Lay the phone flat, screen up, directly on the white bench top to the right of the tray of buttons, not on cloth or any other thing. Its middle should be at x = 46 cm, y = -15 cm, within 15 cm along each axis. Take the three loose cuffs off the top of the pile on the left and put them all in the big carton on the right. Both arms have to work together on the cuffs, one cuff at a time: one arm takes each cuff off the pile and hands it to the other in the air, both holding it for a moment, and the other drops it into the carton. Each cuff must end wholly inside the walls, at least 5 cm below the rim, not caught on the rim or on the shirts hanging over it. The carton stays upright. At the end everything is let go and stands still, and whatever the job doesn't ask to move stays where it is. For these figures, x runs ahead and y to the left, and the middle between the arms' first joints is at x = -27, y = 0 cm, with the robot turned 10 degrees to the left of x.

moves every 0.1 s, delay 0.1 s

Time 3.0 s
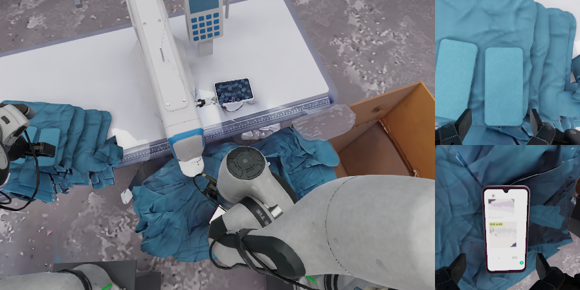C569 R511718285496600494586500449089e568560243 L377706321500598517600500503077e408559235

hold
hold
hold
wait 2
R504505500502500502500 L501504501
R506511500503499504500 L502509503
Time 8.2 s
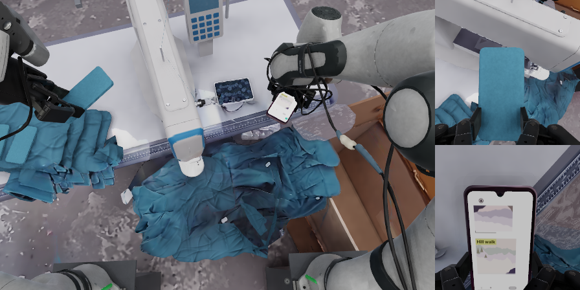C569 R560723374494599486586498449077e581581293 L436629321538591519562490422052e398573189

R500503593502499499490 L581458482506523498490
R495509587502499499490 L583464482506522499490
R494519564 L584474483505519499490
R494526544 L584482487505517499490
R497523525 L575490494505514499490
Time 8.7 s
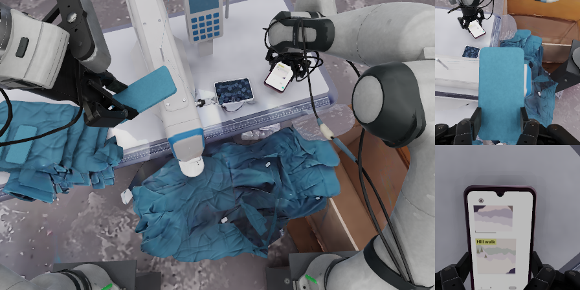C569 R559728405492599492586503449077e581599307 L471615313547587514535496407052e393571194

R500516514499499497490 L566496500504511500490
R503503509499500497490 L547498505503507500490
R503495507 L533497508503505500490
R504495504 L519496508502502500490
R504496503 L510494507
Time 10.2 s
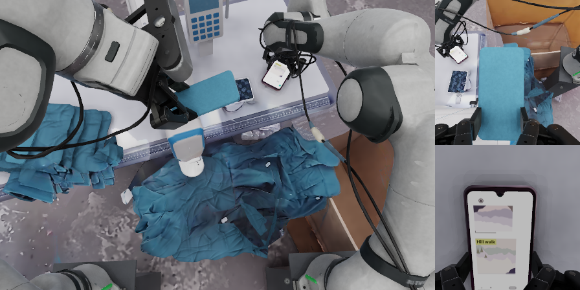C569 R559733409495599491586500449077e579607312 L490615313548587512525500403052e396566202

R500499498
R500499498
R500499498
R500499498
R500499498
R500499498
R500499498
R500499499500499500514
R500499499500499500512
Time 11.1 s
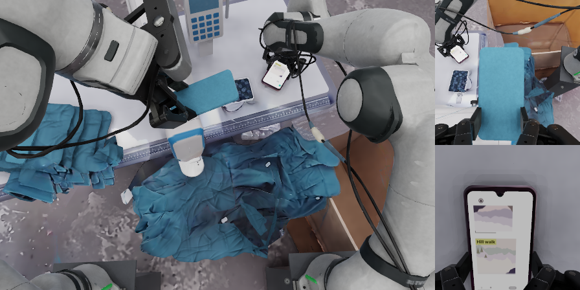C569 R559733409495599491586500449077e579607312 L490615313548587513526500403052e397566202

R500499499500499500512
R500499498500500500506
R500493498
R500486497
R495467490500494502500
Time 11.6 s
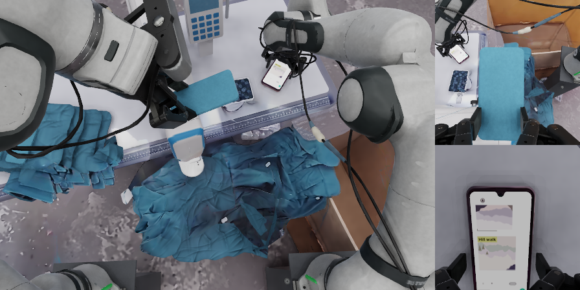C569 R559731409495599491586500450089e579605311 L490615313548587513526500403052e397566202

R489449483500488503500
R480435467501480506500
R475426454502474507500
R473425442503469509500
R473426434503466509500
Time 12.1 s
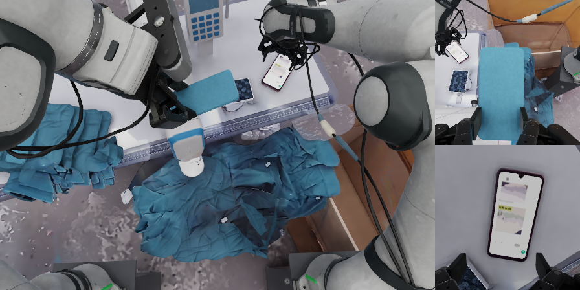C569 R552712403493599492594504467089e580593303 L490615313548587513526500403052e397566202

R474429430503463511500
R475430429504462512500
R477430431506460514500
R479430434507459514500
R481429436508458515500
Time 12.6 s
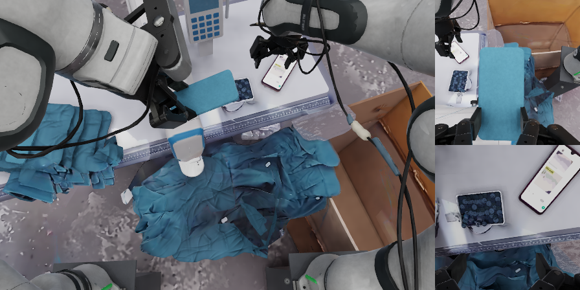C569 R540683378483598490596518520089e581571278 L490615313548587513526500403052e397566202

R482429438510457516500
R482428441511457518500
R483427444513457519500
R484425447515457520500
R484424449516457521500
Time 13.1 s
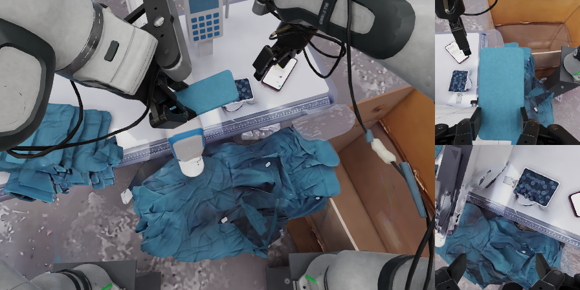C569 R534659358472595487570529565089e577561254 L490615313548587513526500403052e397566202

R484423451518459523500
R483422452518460524500
R481421453519462525500
R478421454520463525500
R473421455521466525500
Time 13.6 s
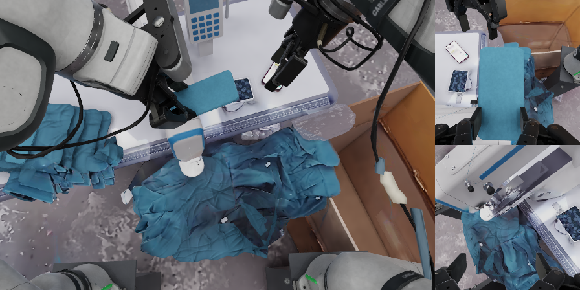C569 R529631337456589484520527594089e574560230 L490615313548587513526500403052e397566202

R469422455521468524500
R457439459519472522500
R446455464517476520500
R443479476512484515500
R445497485507491510500
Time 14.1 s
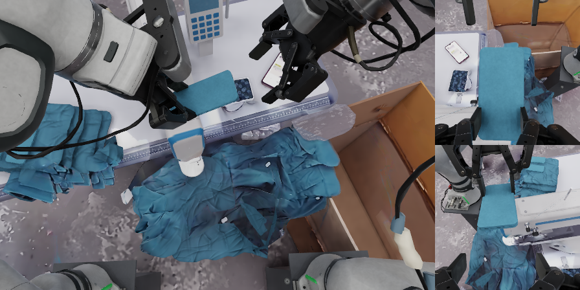C569 R516609319443580483480507598089e576562214 L490615313548587513526500403052e397566201

R456505498505497507500
R464506506504500506500
R476501511504501506500
R484496513504502506500
R489493515503502506500
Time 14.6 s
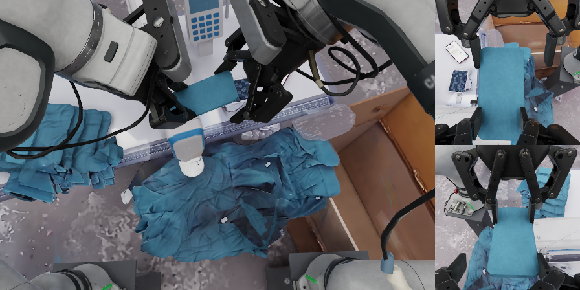C569 R504612312442579480473504596089e577563211 L490615313548587513526500403052e397566201

R490492515503502506500e504498505
R490492514503502506500
R490492514503502506500
R492493512502501505500
R495495509501501503500
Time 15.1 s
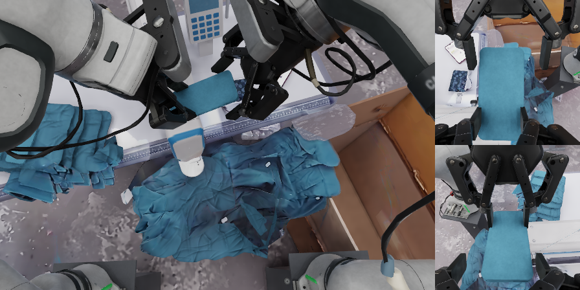C569 R502611314440578483475502597089e577563211 L490615313548587513526500403052e397566201

R497498506
R499499503
hold
hold
R499498500
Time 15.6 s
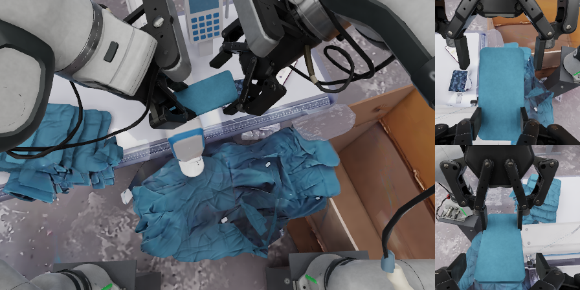C569 R502610316438577484475500597089e578563212 L490615313548587513526500403052e397566201

R499498500
R500498500
hold
hold
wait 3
R501500500500500500460
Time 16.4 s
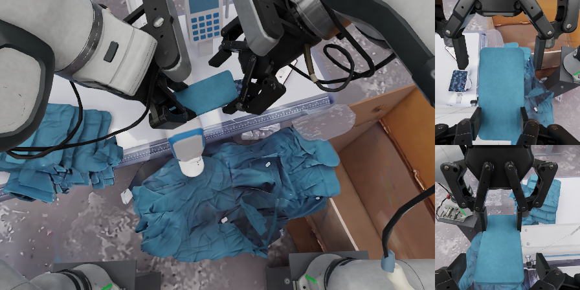C569 R501610316438576484475500597089e578563212 L490615313548587513526500403052e397566201

R501500500500500500460
R501500500500500500460
R501500500500500500460
R501500500500500500460
R501500500500500500460
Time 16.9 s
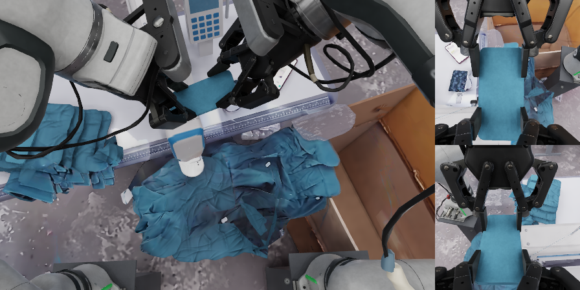C569 R501610316438576484475500597055e578563212 L490615313548587513526500403052e397566201

R501500501500500500460
R501500501500500500460
R501500501500500500460
hold
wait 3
L501499499500501500526
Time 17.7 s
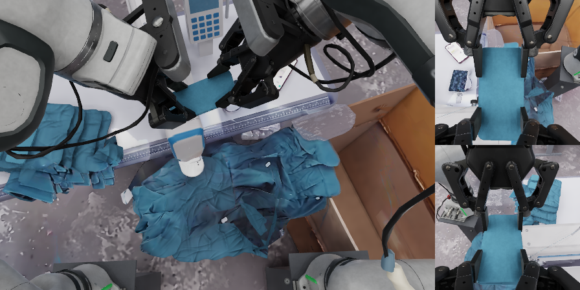C569 R501610316438576484475500597052e578563212 L490615313548587513526500403052e396566201

L502499500500501500526
L501499499500501500526
L500499500500500500518
R505498500 L492495501500500500509
R512496501 L486491500
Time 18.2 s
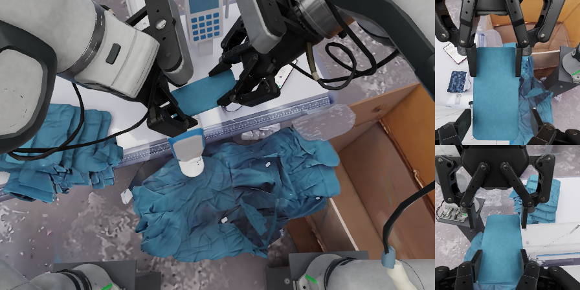C569 R502610317437576484476500597052e578563213 L491615312548587512525500403078e396567201

R532498505499501498490 L466495500499497501500
R550501509498502497490 L447501501498493502500
R566519511496504494490 L429520506497489504500
R574535511494506493490 L418539509497486505500
R574552509492508491490 L415554510496484506500
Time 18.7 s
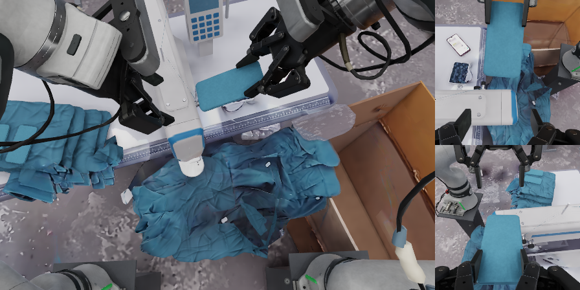C569 R516610322438577486480502598052e578563214 L478615313548587512530496405078e395569198

R572563505491509490490 L416563510495482507500
R569568502491510489490 L418565509495481508500
R567570502491511489490 L420564511496479508500
R567570504493513488490 L420562512497478508500
R566571505493514487490e503497512 L420562513497476508500
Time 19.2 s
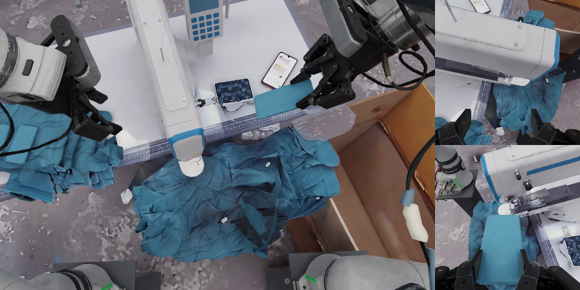C569 R544632326446582484494515599052e578561218 L449636317539591512550490414078e397571191

R566572504494515486490e504497513 L419560512497475508500
R566572503493516486490 L418560512496474508500
R566572502493518486490 L417559511496473508500
R566571502493518485490 L416559511496473508500
R566571501494519484490 L415557510496473508500
